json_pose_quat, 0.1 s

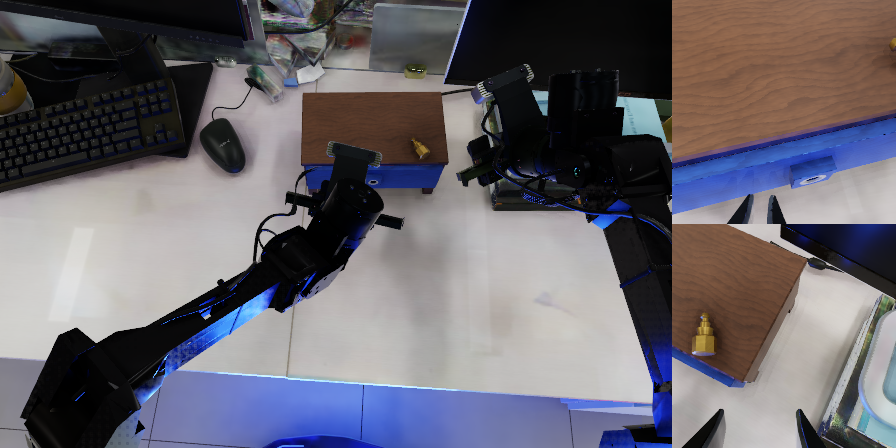R 510 -184 188, 55 33 -77, 51 -86 0, 38. L 477 -6 96, 79 -15 -59, -19 -98 0, 8. Camera 145 -5 769, 37 3 -93, 7 -100 0
{"right": {"position": [0.510, -0.184, 0.188], "rotation": [0.090, -0.907, -0.251, -0.327], "gripper": 0.038}, "left": {"position": [0.477, -0.006, 0.096], "rotation": [0.044, 0.887, -0.082, 0.452], "gripper": 0.008}}

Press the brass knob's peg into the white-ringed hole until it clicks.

{"right": {"position": [0.500, -0.150, 0.181], "rotation": [0.100, -0.896, -0.281, -0.328]}, "left": {"position": [0.447, 0.035, 0.095], "rotation": [0.105, 0.861, -0.185, 0.462], "gripper": 0.009}}
